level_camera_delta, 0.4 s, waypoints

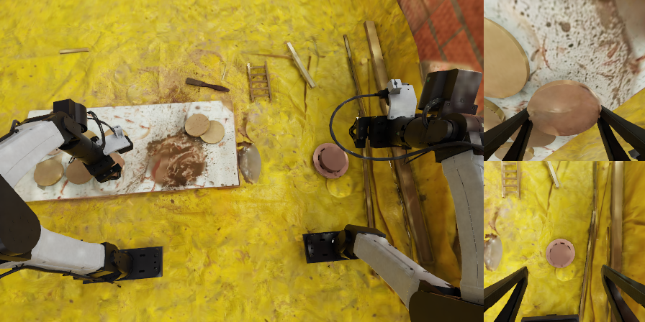R 333 506 242, -2 89 46, 100 -2 8, 98. L -391 689 197, -1 100 -5, 66 -3 -75, 83. Camera 719, 2 95 30, 100 -2 0

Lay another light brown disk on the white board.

R500500500500500500501 L496502496501500501493
